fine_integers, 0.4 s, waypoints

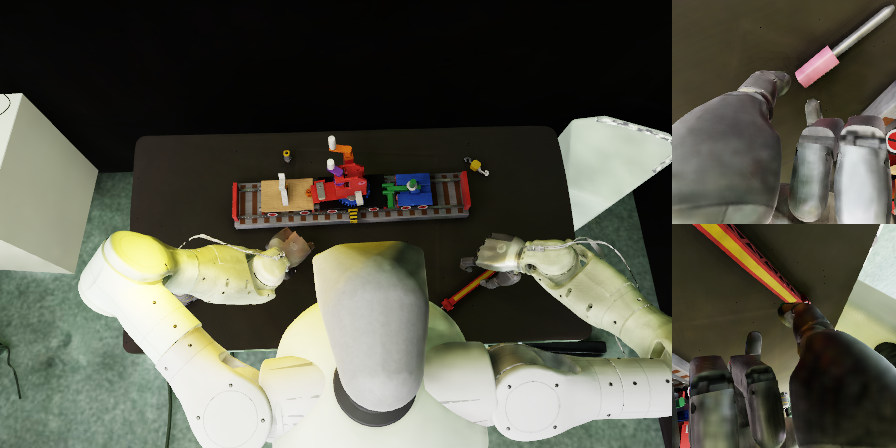R 261 -288 87, -15 20 -97, -77 -63 -1, 31, tips -32 -76 200, -28 -112 199, -15 -76 99, 4 -80 92, 22 -87 79. L 341 147 36, 5 8 -100, 86 -51 0, 28, tips -34 86 194, -32 121 194, -12 79 97, 5 80 91, 24 86 80. Camera 3 52 1301, 32 -1 -95, -7 -100 -1
26057,-28804,8731,-27180,12880,3293,3059,-3246,-7639,19984,-2836,-11178,19891,-1547,-7566,9945,371,-8023,9213,2206,-8714,7905,34111,14652,3592,-26906,-15250,-1243,2810,-3438,8572,19446,-3223,12094,19360,-1227,7917,9734,528,8026,9116,2449,8561,8035

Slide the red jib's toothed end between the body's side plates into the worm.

25470,-30703,4212,-25791,14103,4585,3307,-3240,-7653,19978,-2830,-11161,19884,-1542,-7559,9952,376,-8016,9220,2206,-8714,7905,34106,14651,3589,-26901,-15251,-1229,2985,-3421,8607,19431,-3202,12031,19337,-1222,7908,9744,529,8026,9117,2449,8561,8035
